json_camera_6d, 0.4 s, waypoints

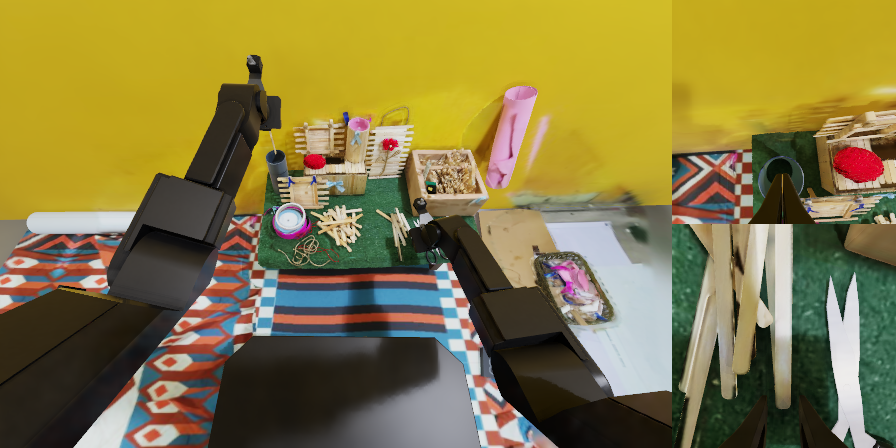R 241 53 752, -9 24 97, 96 -24 15, 19. L -170 -258 630, 0 -21 98, 100 3 1, 1. Base. Camera 692, 0 -50 -86
{"right": {"position": [0.241, 0.053, 0.752], "rotation": [-0.265, -0.942, 0.205, 0.960, -0.238, 0.150], "gripper": 0.019}, "left": {"position": [-0.170, -0.258, 0.630], "rotation": [0.033, -0.978, -0.205, 0.999, 0.032, 0.007], "gripper": 0.001}, "base": [0.000, 0.000, 0.000]}

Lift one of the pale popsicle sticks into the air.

{"right": {"position": [0.242, 0.055, 0.755], "rotation": [-0.265, -0.942, 0.205, 0.960, -0.238, 0.150], "gripper": 0.020}, "left": {"position": [-0.173, -0.253, 0.638], "rotation": [0.033, -0.978, -0.204, 0.999, 0.031, 0.011], "gripper": 0.000}, "base": [0.000, 0.000, 0.001]}
